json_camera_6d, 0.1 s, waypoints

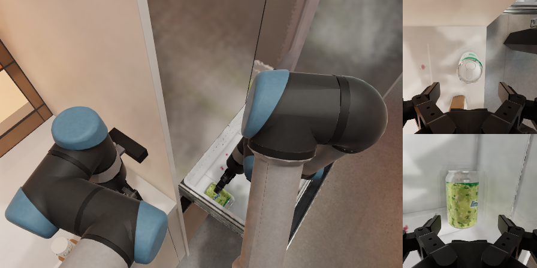R 78 187 1103, -38 69 62, -50 41 -76, 85. L -190 145 706, 0 54 84, 81 49 -32, 85. Camera 1152, 0 -54 -84
{"right": {"position": [0.078, 0.187, 1.103], "rotation": [0.780, 0.598, -0.185, -0.497, 0.411, -0.764], "gripper": 0.085}, "left": {"position": [-0.190, 0.145, 0.706], "rotation": [0.586, -0.682, 0.438, 0.810, 0.491, -0.321], "gripper": 0.085}}

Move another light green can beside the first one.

{"right": {"position": [0.134, 0.103, 1.171], "rotation": [0.862, 0.501, -0.084, -0.416, 0.603, -0.681], "gripper": 0.085}, "left": {"position": [-0.190, 0.145, 0.706], "rotation": [0.589, -0.678, 0.440, 0.808, 0.492, -0.324], "gripper": 0.085}}
